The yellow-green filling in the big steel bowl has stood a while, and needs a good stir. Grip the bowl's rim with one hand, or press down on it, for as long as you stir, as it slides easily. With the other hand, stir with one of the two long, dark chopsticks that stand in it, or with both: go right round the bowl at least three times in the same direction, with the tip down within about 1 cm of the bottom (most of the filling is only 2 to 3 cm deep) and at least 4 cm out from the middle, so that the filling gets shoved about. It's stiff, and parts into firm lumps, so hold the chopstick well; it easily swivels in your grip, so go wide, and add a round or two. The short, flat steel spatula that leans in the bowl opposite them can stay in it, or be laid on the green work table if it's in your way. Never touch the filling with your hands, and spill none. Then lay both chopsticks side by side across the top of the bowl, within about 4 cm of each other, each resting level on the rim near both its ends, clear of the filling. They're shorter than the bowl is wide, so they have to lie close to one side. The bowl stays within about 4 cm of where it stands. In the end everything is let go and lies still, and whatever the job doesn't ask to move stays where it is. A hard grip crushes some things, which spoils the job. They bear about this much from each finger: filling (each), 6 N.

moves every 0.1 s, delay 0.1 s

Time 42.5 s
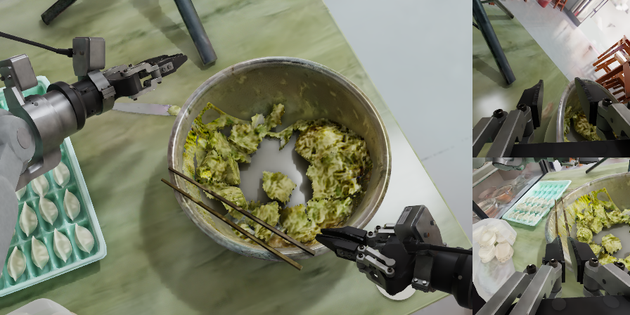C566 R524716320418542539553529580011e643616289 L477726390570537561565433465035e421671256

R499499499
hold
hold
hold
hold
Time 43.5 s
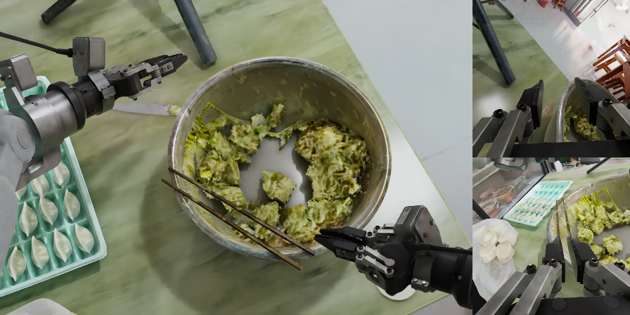C566 R523716320418542539552529580011e643616289 L477726390570537561565433465035e421671256

hold
hold
hold
hold
hold
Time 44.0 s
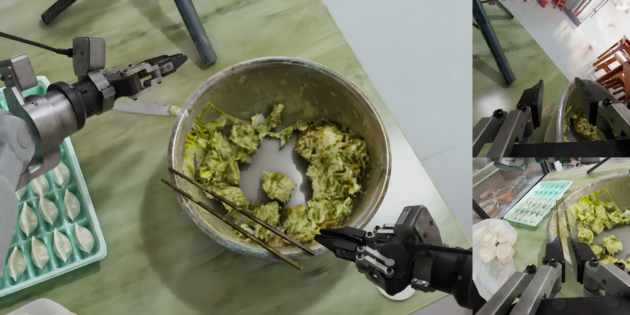C566 R523716320418542539552529580011e643616289 L477726390570537561565433465035e421671256

done
